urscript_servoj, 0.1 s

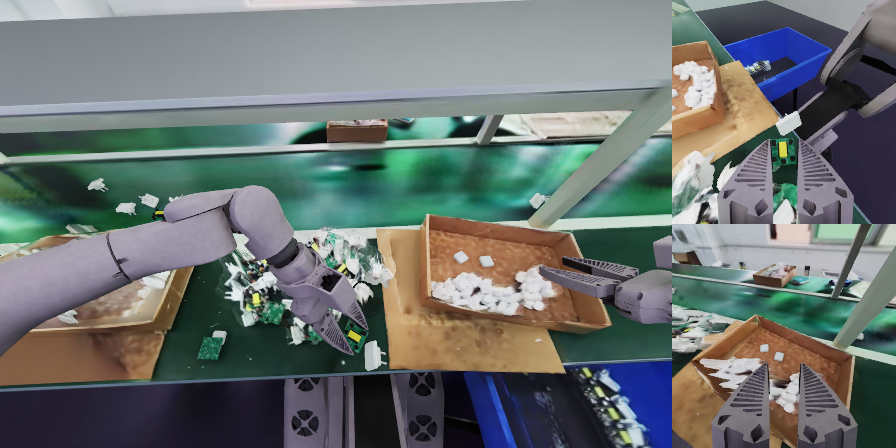R joints -130 -61 52 -128 65 -58 15, 467 -380 154, 66 27 -70, 37 -93 -1, 55. L joints 14 62 87 -114 -25 11 -71, 340 45 88, -32 -48 -81, -84 55 1, 46. Camera 212 67 646, 60 3 -80, 2 -100 -2
servoj([-2.2606, -1.0621, 0.9028, -2.2270, 1.1428, -1.0077, 0.2532]) # right
rq_move(139) # right
servoj([0.2374, 1.0810, 1.5173, -1.9954, -0.4401, 0.1980, -1.2318]) # left
rq_move(157) # left

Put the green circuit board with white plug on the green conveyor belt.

rq_move(135) # right
servoj([0.1458, 1.1152, 1.4908, -1.9916, -0.5527, 0.3591, -1.1738]) # left
rq_move(253) # left
